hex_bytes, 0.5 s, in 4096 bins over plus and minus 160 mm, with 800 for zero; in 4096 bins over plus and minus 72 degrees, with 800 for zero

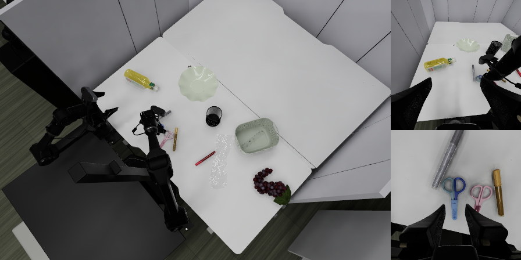R -196 1337 404, 1 100 2, 91 0 -42, 40. L -392 1142 485, 65 53 54, 65 -3 -76, 100. Camera 1392, 1 96 29, 100 -1 0

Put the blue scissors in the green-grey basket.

8297BD92E7EE7EA7FD9B1800800800800800800000
